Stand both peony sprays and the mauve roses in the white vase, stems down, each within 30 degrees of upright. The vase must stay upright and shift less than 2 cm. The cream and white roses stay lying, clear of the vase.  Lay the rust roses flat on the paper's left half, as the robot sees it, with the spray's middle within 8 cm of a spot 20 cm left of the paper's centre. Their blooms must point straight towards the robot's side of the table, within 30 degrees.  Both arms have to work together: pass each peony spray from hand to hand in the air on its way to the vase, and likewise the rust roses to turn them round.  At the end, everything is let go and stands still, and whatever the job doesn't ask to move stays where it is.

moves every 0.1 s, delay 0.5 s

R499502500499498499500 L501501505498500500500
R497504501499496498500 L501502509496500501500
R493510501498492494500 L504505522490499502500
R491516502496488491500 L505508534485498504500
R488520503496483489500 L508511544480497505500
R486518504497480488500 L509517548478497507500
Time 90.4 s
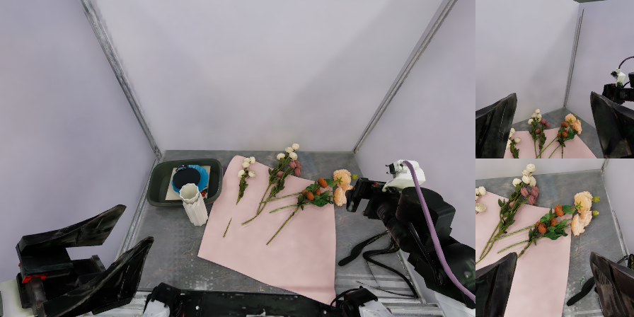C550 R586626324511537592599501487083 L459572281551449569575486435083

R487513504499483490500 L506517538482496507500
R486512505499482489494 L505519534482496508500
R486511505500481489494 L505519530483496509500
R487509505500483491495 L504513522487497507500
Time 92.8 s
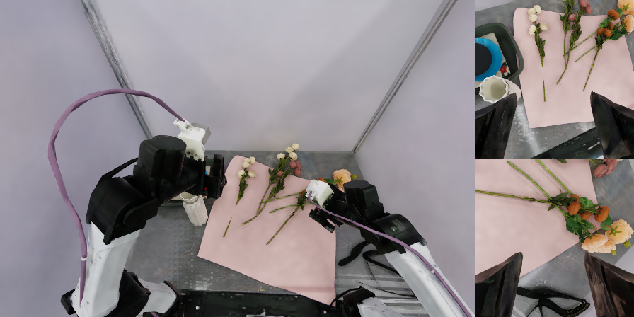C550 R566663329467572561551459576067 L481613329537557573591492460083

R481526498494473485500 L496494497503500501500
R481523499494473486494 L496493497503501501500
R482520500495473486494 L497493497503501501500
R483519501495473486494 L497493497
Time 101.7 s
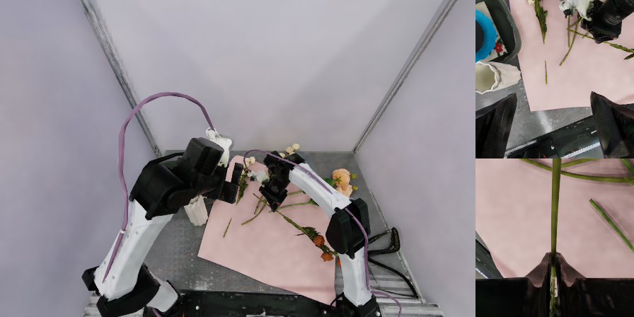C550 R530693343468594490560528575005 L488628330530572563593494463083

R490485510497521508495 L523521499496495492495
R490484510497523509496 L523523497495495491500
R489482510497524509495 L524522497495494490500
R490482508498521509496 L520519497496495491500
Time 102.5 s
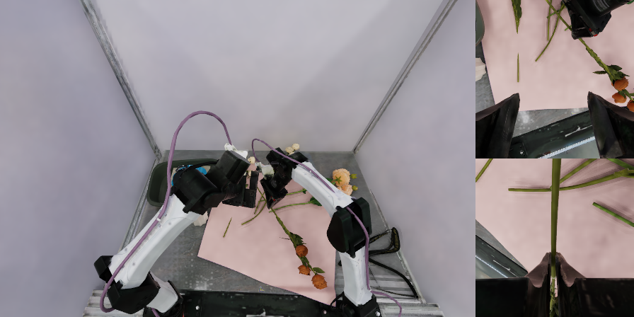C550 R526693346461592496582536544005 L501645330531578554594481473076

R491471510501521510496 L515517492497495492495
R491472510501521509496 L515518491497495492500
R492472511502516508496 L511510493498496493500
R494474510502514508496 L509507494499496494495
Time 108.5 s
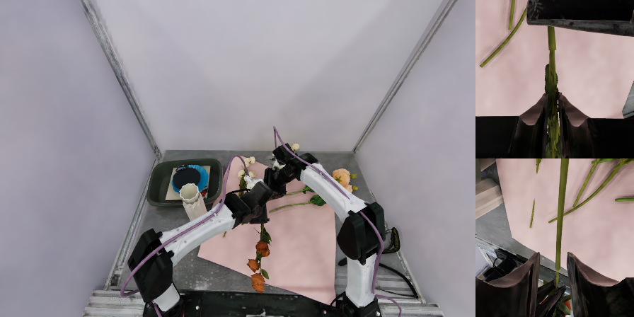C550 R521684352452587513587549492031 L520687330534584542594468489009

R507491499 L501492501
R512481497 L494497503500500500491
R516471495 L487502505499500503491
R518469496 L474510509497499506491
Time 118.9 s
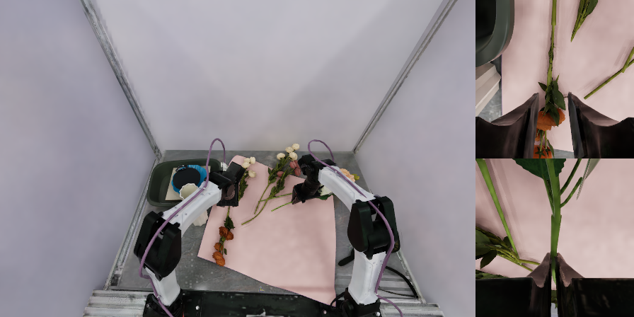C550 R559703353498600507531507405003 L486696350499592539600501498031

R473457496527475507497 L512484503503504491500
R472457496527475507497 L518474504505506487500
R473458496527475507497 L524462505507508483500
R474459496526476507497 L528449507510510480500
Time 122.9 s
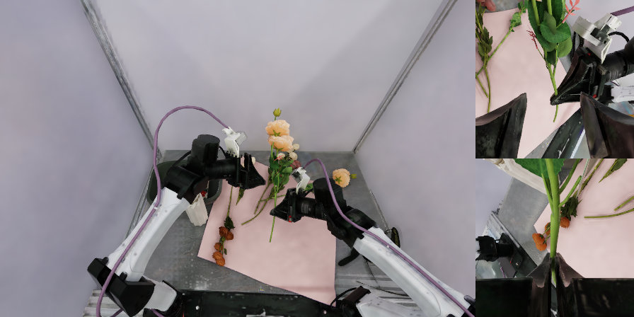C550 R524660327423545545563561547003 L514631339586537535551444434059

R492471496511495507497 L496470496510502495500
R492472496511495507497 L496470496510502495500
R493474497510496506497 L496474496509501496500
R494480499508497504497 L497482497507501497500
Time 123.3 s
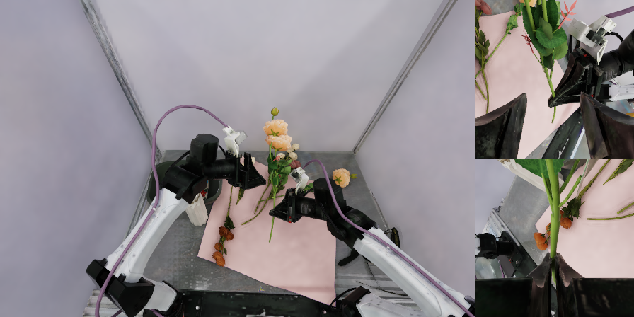C550 R524659326422544544562560550003 L514630339587536534549444433059

R496489501504498502497 L499492499503501498500
R498495502 L501501502
R499497503 L501506503
R500498503 L502507503
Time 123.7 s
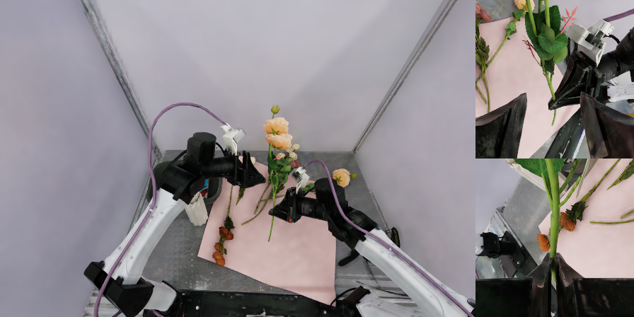C550 R523655325419538544558559556003 L513624338588531535547447429059

R500500503 L502507503
R500502502 L502507502
R500504502 L502507502
R501503501 L501507502
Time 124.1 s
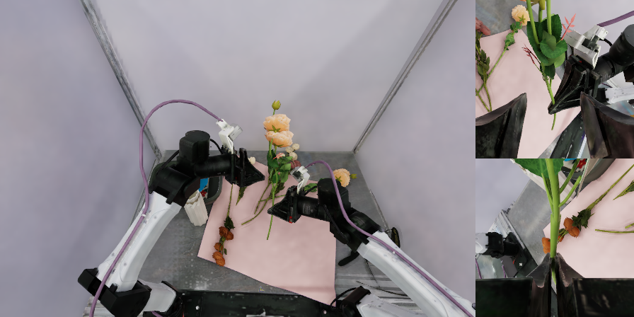C550 R522652325417535544555558560003 L513621337590527535544449426059

R501502500 L501506502
L501505502
L501504501
L500503500
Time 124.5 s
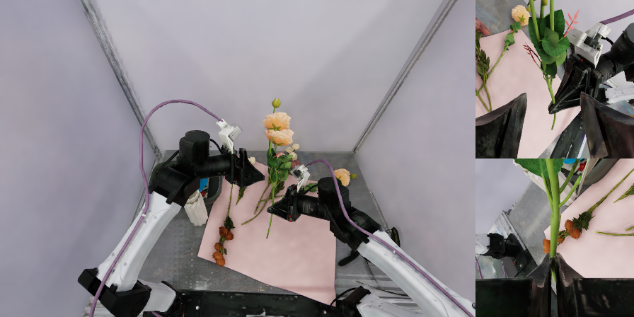C550 R521652325417534544555558560003 L513621337590527535544449426059

L500502500
L500502499
hold
hold
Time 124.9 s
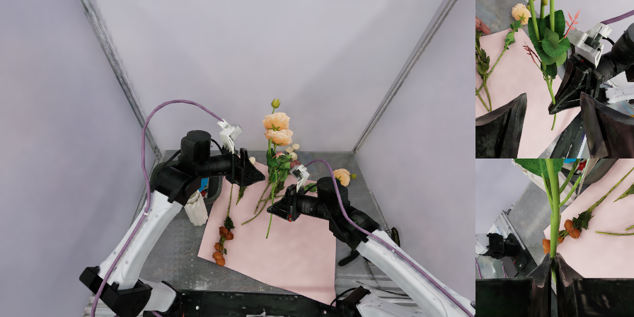C550 R521652325417535543555558560003 L513622338589528535545449427059

hold
hold
hold
L503500501
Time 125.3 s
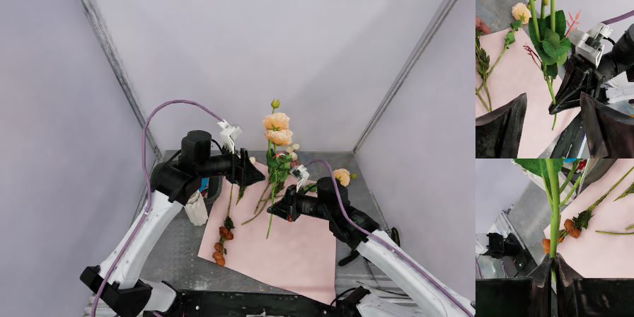C550 R521652325417535543556558559003 L513622338589528535545448427059

L506501502
L514503506501499501500
L521506510
L532510514501500501494
L537509517502500500494
L535503518504499499492
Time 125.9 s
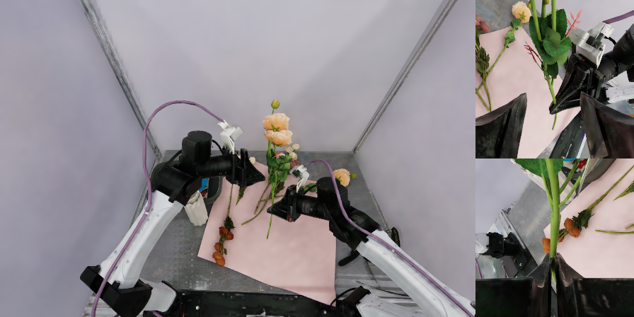C550 R521652325417535543556558559003 L513623338589528535545448427059

L532496517505499498500
L524489513506499497500
L518486510506499497500
L512486505505499498460
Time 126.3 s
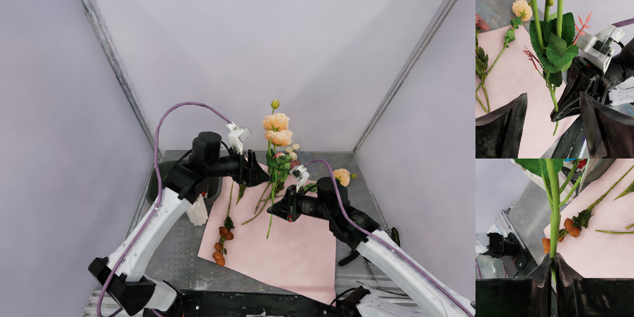C550 R521652325417535543556558559003 L520628341589532534546448428054

L508486503505499498460
L506487502504500498461
L503489502503500498484
L503488502503500498485
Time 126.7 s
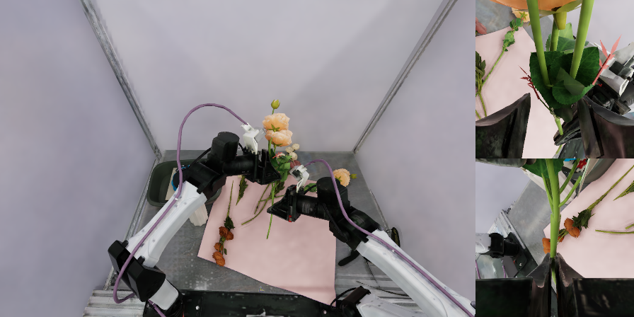C550 R521652325417535543556558559003 L528631344588532534547449428050

L503488502503500498486
L503489502503500498486
R500501499500499501529 L503491501503500498490
R499502498500499500529 L502492501503500498490
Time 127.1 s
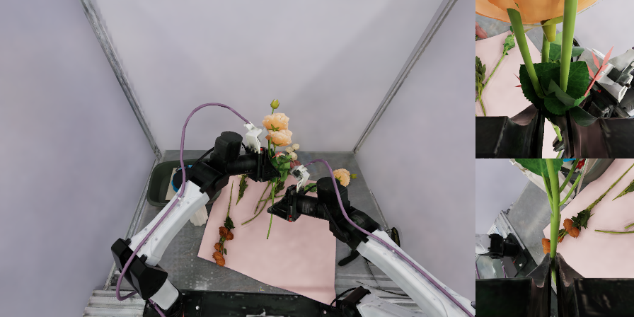C550 R522652325417536544556558559003 L529631345588532535547449428015

R499503498500499500525 L501494501
R499503498
R500503499 L500502498
R500503499 L500503498
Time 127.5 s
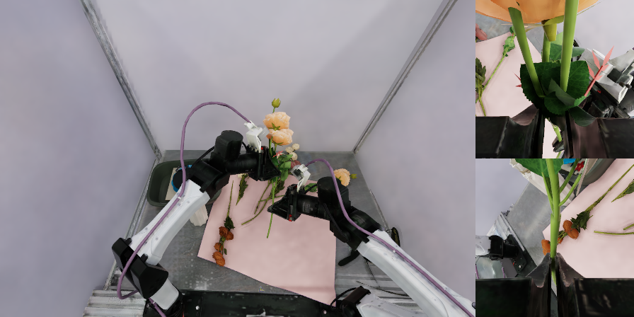C550 R522651326418535545557558559006 L530630345588531535546450427014

R500504500 L500503498
R503503498 L500503498
R506502497 L500503498
R513497494499500500518 L494503500
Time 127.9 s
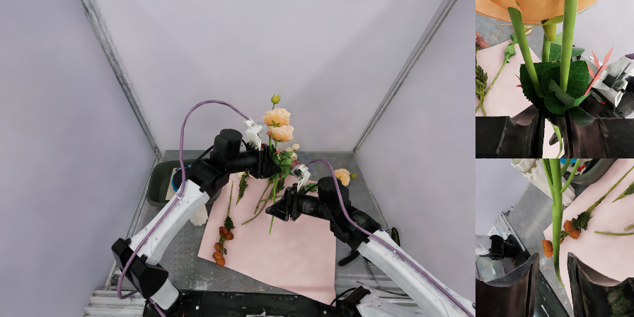C550 R522651325417534545556558559031 L530627346589528536546451426014

R518495491499500500518 L488502502
R522496490499500499523 L475496505501498501490
R523499490498500498512 L463491508503497501490
R517504492497500497508 L462490507503496501490
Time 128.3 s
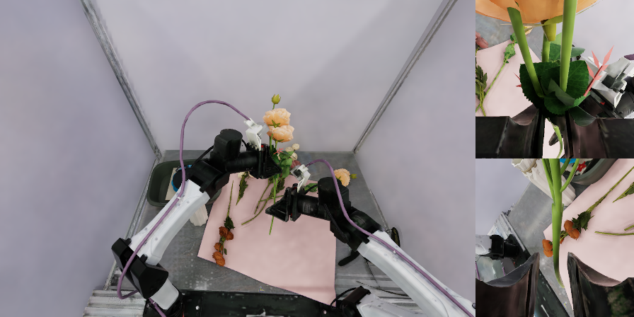C550 R522651325417534544556558559031 L530627346589528536545451426014

R512508495496501498500 L459482504507495501490
R507509497497503500500 L460477500510495502490
R507509499498504501500 L456475501511494502490
R506506501498505501500 L464482501509495502490
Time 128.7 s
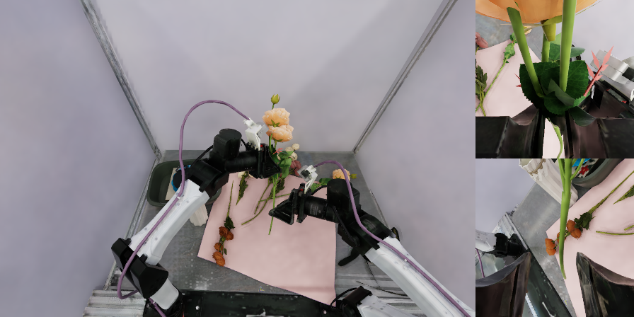C550 R526647322416531545554557562058 L528627348589528537547451426014

R504500504500507504500 L463480501510494503490
R503498507502510506500 L463478499511493504490
R503500507502512507500 L457474501513491504490
R502498508502511506500 L462475500511492503490
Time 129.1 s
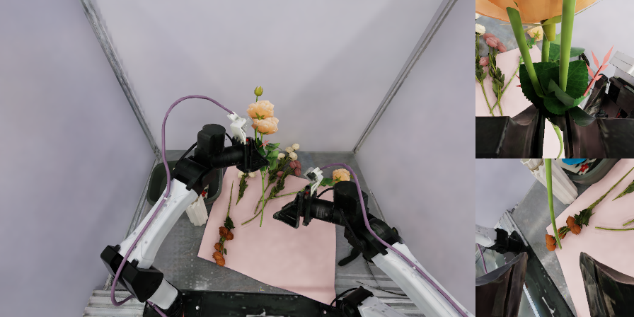C550 R529648320416531545554558561059 L517621351586525545551456427014

R501495509503512508500 L461471498513491503490
R501495510504513509500 L460470496513490504490
R501497509504515510500 L454469497514488505490
R501495509503513508500 L461474497512490504490
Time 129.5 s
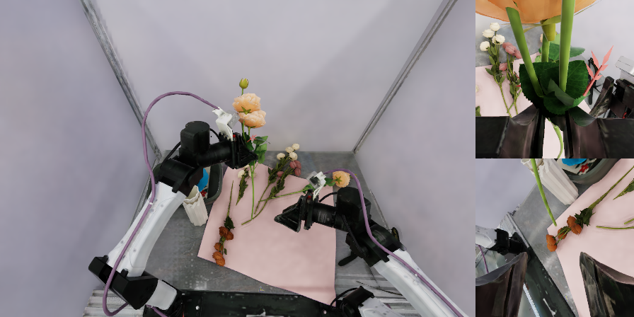C550 R530649319417527549554559560059 L508617353582522552557462427014

R502492511504514509500 L461473495512489504490
R503492512504515510500 L460474493512489505490
R503496511505516511500 L454472493513486506490
R503495510503513509500 L462477493511489505490
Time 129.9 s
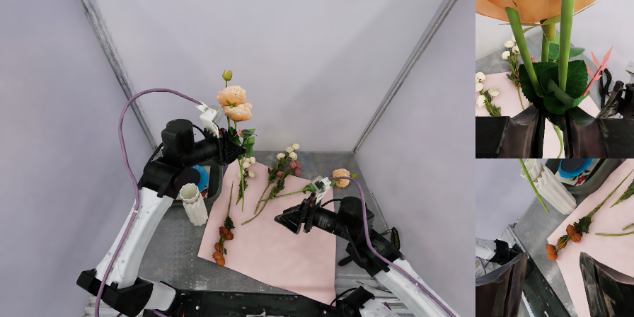C550 R530649319420520556555560558059 L499609353577517561563470428014

R504492512504514509500 L461477492511488505490
R505491513504514509500 L459479492511487506490
R504494510504514509500 L456481495510485506490
R504495509503512508500 L451483497510482506490
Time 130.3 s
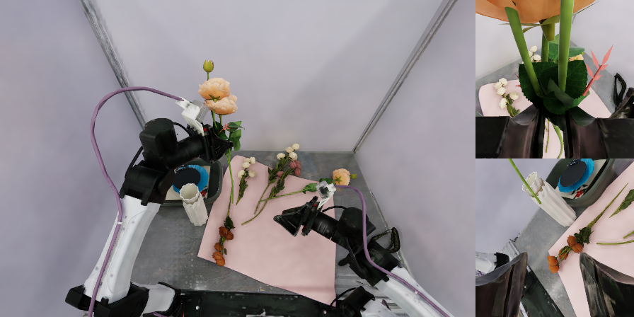C550 R529649319424511564555562556059 L489602353571511569570479432014

R505494510502511507500 L452486498509481506490
R505494510501510506500 L454491500507482506490
R504496509500508504500 L466496502504486505490
R503498507500506503500 L471502505502488505490
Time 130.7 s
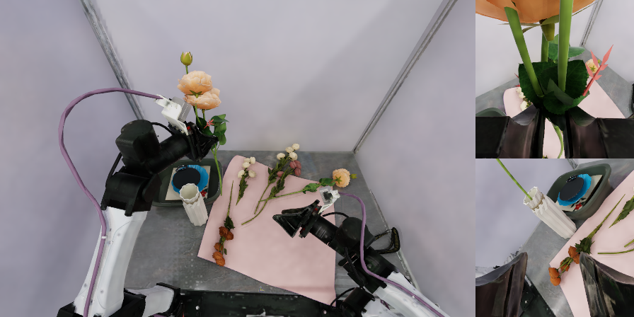C550 R529648319429503570556563554059 L479596352563506578578488438014

R503500507499505502500 L474505506501489504490
R503501506499505502500 L473506506501489504490
R502502505499504501500 L474506505501489504490
R501503503 L478504504501490503490
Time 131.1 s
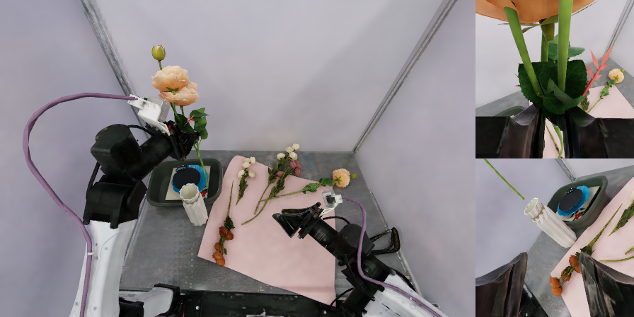C550 R530647320433497574556564553059 L467591351550501587586494450014

R500503502 L481502502502492503490
R500502501 L481501502502492503490
L480501502502492503490
L480501502502492503490
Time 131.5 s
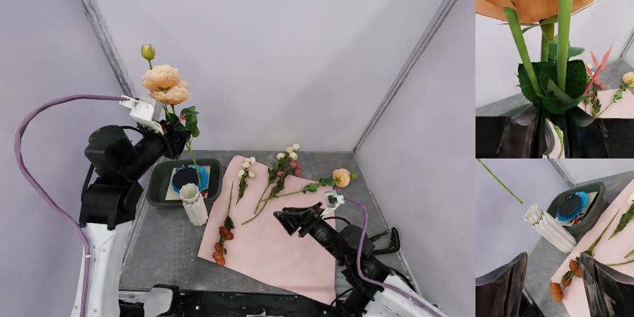C550 R530646321436496576556565551059 L462592353543502590590496457014

L483501501502493503490
L486501500502495503490
L489500500502496503490
L490500500502496502490
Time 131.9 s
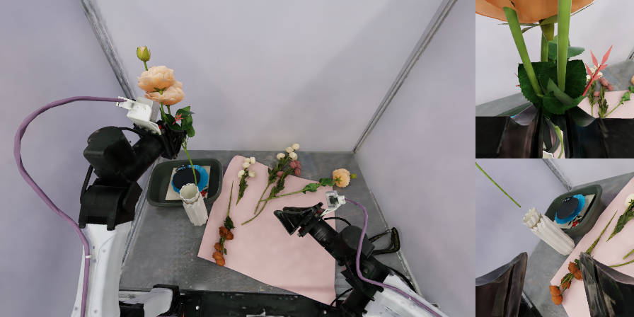C550 R531646321437495578557565550059 L459592354539502592592497461014

L491500500502497502490
L491500499502497502490
L492499499502497502490
L495498499
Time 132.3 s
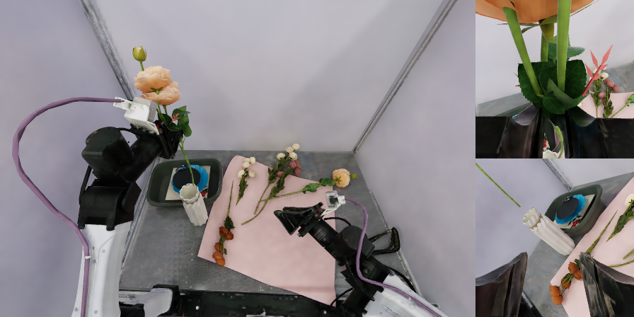C550 R531646321437495578557565550059 L457593354536502593593497464014

L498499500
hold
L500502501
hold
